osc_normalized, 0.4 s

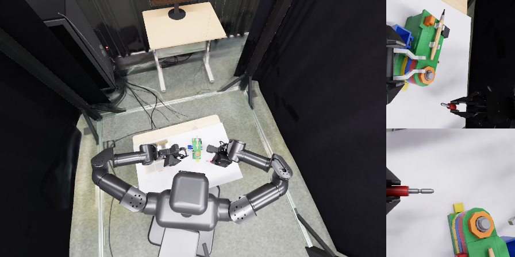R 295 -167 115, -26 34 -90, 96 -3 -28, 13. L 338 51 147, 28 -78 -56, -93 -36 2, 45. Camera 66 -6 1294, 38 2 -92, 8 -100 2

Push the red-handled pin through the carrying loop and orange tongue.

[-0.012, 0.029, 0.035, 0.003, 0.067, -0.077, 1.00, 0.128, 0.007, 0.032, -0.014, -0.017, -0.083, 1.00]
